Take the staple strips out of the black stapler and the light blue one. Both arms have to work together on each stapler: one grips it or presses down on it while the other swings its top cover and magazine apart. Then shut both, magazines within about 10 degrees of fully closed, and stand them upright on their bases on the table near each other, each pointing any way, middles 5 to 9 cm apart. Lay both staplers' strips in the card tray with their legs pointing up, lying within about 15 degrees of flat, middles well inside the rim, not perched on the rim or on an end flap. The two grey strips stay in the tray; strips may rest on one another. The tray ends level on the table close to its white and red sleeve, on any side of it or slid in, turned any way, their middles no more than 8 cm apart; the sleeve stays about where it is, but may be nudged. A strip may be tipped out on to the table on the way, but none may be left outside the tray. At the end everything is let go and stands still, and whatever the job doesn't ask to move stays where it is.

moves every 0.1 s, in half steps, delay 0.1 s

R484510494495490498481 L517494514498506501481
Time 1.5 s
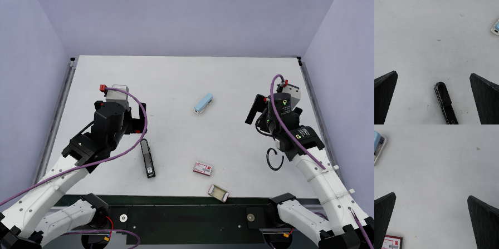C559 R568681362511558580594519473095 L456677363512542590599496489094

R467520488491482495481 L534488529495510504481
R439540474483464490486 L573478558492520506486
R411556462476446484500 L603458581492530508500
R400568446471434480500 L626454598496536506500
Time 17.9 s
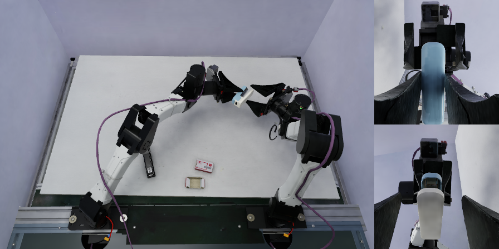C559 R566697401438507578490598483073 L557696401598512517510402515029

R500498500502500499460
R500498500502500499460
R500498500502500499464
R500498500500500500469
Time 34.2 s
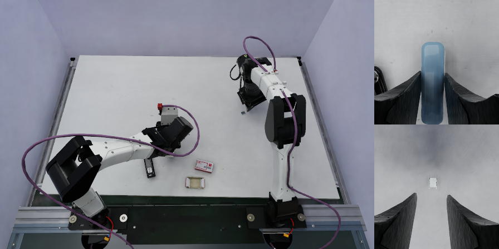C559 R568721402531594512537500407040 L487720363500569572600500500029

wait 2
R499516498 L499514503
R499530498 L498528501
R497548499 L500540500
R495554504 L503548501
R495548509 L506538504
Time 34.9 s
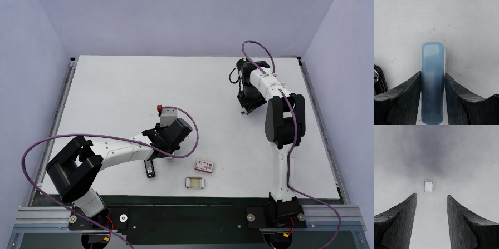C559 R568725400532594511537498407040 L486721363500570572600501500029

R494544511504502500500 L510530507
R497526512 L507526506
R497512512 L506524504
R499504507 L505526502498500501519
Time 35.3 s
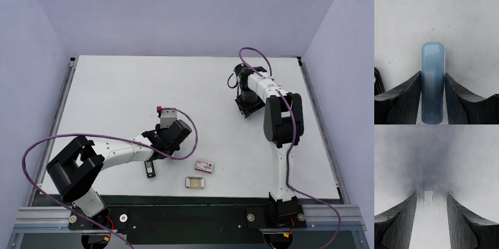C559 R567732400532594511537498407040 L486723363501569573600499500029

R499504507 L503526503498500501519
R499504507 L503526503498500501519
R499504507 L503528501
R499504507 L499528498
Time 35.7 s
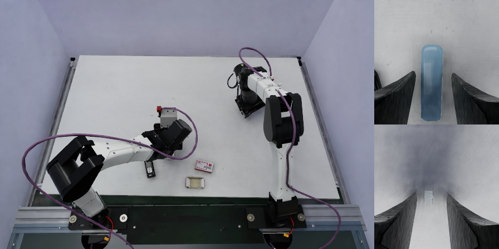C559 R567732400532594511538498407040 L487722363501568573600498500047

R499504507 L499530498
R499504507 L499530498
R499504507 L502510499
R501504506 L503490501
R500504504 L489444496495496502500
R500504504 L479398492495494502500
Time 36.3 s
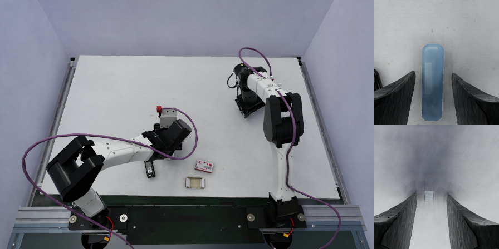C559 R567732401532594511537498407039 L486723363500569573600500500047

R500504504 L437386475490480498528
R500504504 L395400454485468496528
R500504504 L366466432478460499520
R500504504 L363520422471458504500
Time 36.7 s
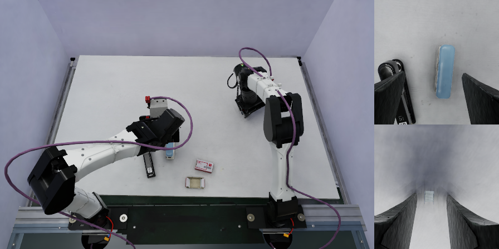C559 R567732401532594511537498407039 L477704361497569573600496508074

R500504504 L406562434474470505500
R500504504 L442582451475480507500
R500504504 L477564473482490504500
R500504504 L494542487489494500500
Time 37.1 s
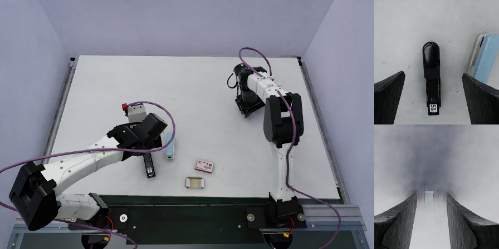C559 R567732401532594511537498407039 L462708353486574566597499522075

R500504504 L503528492493496499500
R500504504 L504526494493496499500
R500504504 L505524496493496499500
R500504504 L505524496493498499500
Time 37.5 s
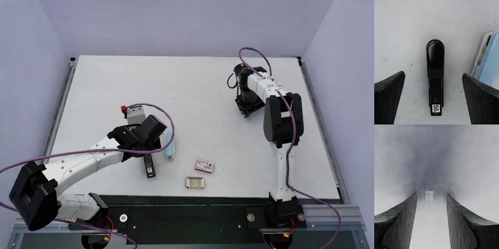C559 R567732401532594511537498407039 L462709353485574565597500524075

R500504504 L505522496493498499500
R500504504 L505524496493498499500
R500504504 L505522496493498499500
R500504504 L505522496493498499500
R500504504 L505524496493498499500
R500504504 L505522496493498499500
R500504504 L505522496493498499500
R500504504 L505522496493498499500
R500504504503502501467 L507544495488496499500
R500504504503502501467 L508564494487496499500
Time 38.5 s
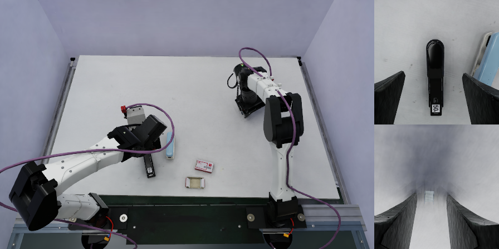C559 R567732401532594512537499407034 L462709353484574565597499524075

R501504502501502502478 L509592496487496499500
R500504504 L511608495488498497500
R500504504 L514594498491498495500
R498504505 L519572503494498492500
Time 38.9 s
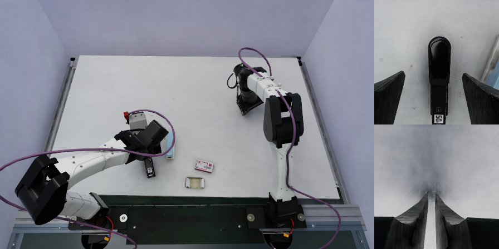C559 R567732401533594512537499407010 L460720351481577561597504525075

R498486505 L523542507498500490500
R499470507 L520526506498500490500
R474438490502494504500 L512510503499500492500
R451408473502486504500 L505498502500502496500
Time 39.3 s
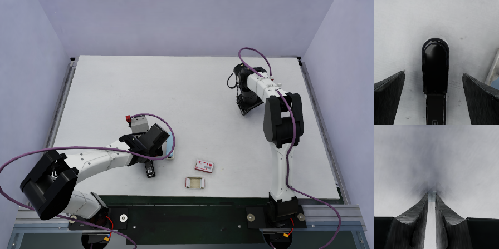C559 R567732401533594512537499407010 L461725353482576562597502526075

R412398443502474504500 L504500498
R383392416504462505500 L505500498
R374404391506456504500 L505502496
R380430371502452504504 L503504497
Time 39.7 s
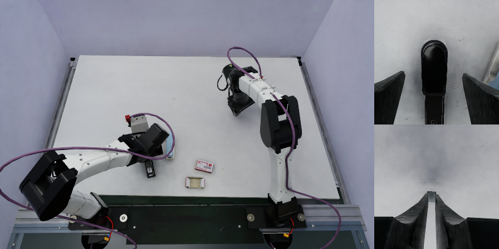C559 R554724393531594517549499413011 L462724353483576563596501526075

R395454369499452503500 L503504497
R405466371499450503500 L503504497
R407468372502448504500 L503506497
R408464370502444505500 L503506497
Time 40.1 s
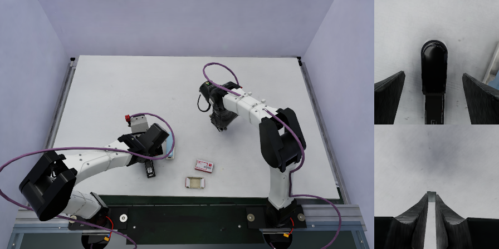C559 R536721371527594522569497428011 L462724353483576563596500526075

R413464366502442505500 L503506497
R420468362502440505500 L503506497
R429476357500436504500 L505506496
R433480352500434504500 L505506496
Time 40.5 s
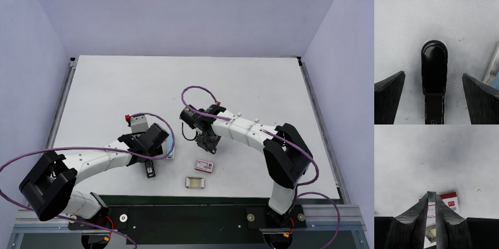C559 R522720349518594530588498453011 L462724353483576563597500526075

R440494363500436504500 L505504496
R448506370500440504500 L503504497
R466522412499458503500 L503504497
R480530450500472504500 L503504497
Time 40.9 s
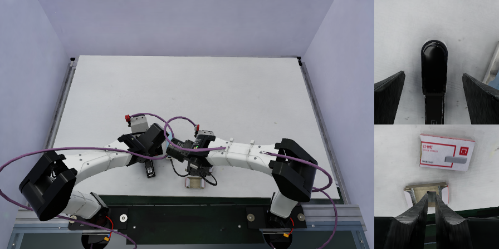C559 R512722326507594534599498484011 L462724353483576563597500526075

R489526485498488505500 L503504497
R493524499498494505500 L503504497
R493510505 L503504497
R498504505 L502504499
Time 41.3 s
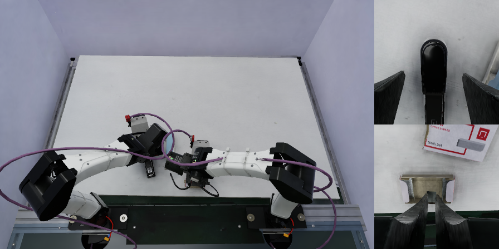C559 R511728322503594535600500491011 L462724353483576562597500526075

R502498504 L502502499
R503496503
R504494500
R506494499
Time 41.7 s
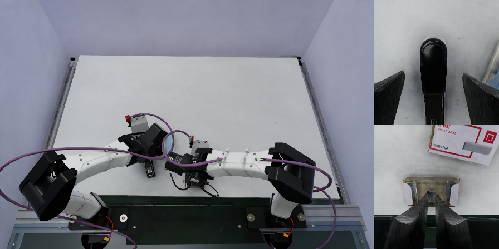C559 R510728322502593536600501492011 L462724353484577562597500525075

R508496499
R508494499
R508496499
R506494499
R505494498
R506494499
R506494499
R506494499
R507494497
R506494499497498497514 L500500500500500500460
R505494498497498497508 L500500500500500500460
R506494499497500497506 L500500500500500500460
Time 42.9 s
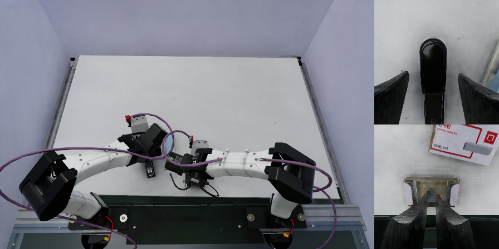C559 R510728322501593536600501492017 L462724353484577562597500525050

R506494499 L500500500500500500464
R505494498 L500500500500500500468
R505494498 L500500500500500500472
R505494498 L500500500500500500472
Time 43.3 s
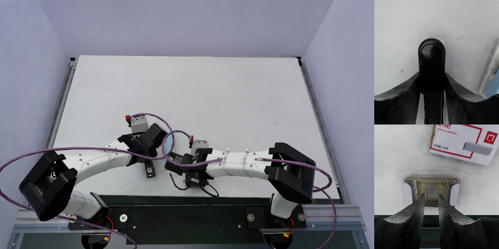C559 R510728322502593536600501492019 L462724353484577562597500525029

R506494499 L500500500500500500472
R506476499
R506460499
R526448524486512513500
R539438549477524527500
R562448571472536547540 L500480500
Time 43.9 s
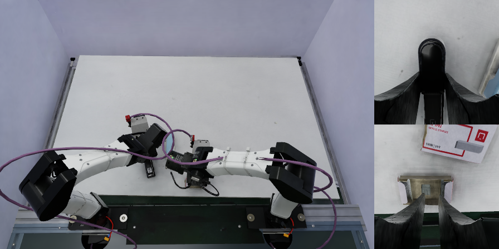C559 R512727324503594533599501489019 L462724353484577562597500525029

R578470569470538557540 L503460501
R572494554473532564540 L527422517501498487490
R547496558481528572523 L556382534503496472490
R519482573494522581518 L604370568506490449490
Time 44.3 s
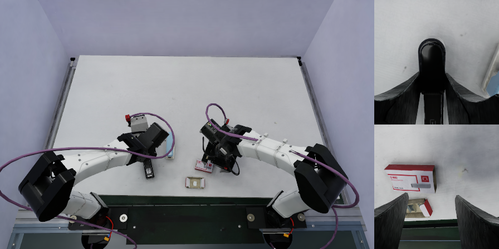C559 R529724337489597521590519460067 L463722352484578560597500525029

R504466590505520585507 L631382585506488434490
R498448610512518588500 L645418592500488426490
R498434625520518590500 L653448595494490422490
R508426638526514589500 L663452603495492415490
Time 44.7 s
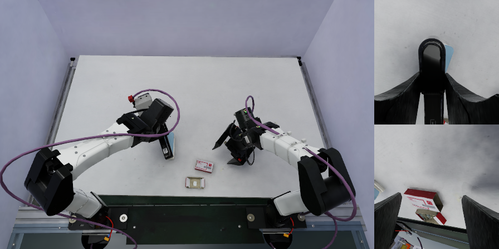C559 R537724350462589525568545441079 L479706364503578562592473529029

R519424644528512588500 L677436615500494406490
R533414649537510584500 L682422628503498398490
R542396656547508582500 L682414632506502393490
R541380659556504574500 L673416632507506390490
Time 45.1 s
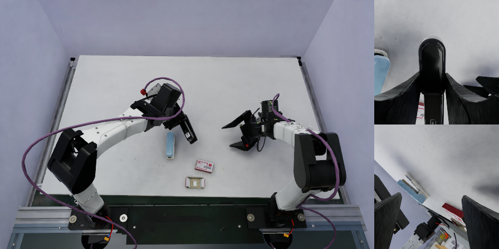C559 R545722370439570537537567435079 L500705379528576558575445536029

R540372653562500567500 L665418629507512390490
R527378632562496556500 L651424620507520390490
R517384615559492551500 L639424614509526391490
R507392591555488541500 L613432593512532399490
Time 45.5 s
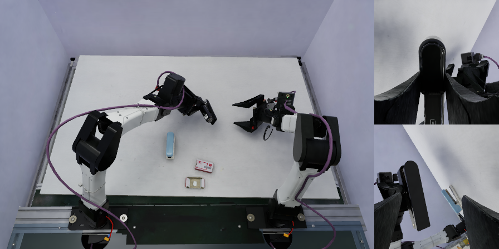C559 R553714391428543554510584447079 L519707396557560556546420539029

R501398578552486534500 L590434572515536404490
R491410559543486523500 L567428543518534422490
R481424546535488515500 L551420526520530437490
R482436528528488510500 L538406512521524454490
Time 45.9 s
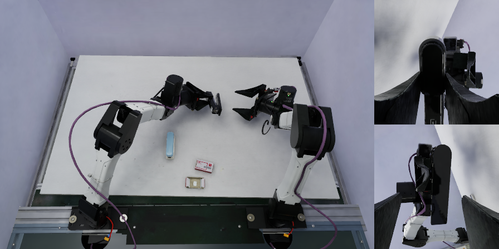C559 R553708402423523559497592460079 L528714407578539548520410540029

R485448515522488506500 L532398508523518464490
R485456506519488503500 L524406509520512471490
R486460502517488504500 L517422510519510479490
R486462502516488502500 L515436509514508483490
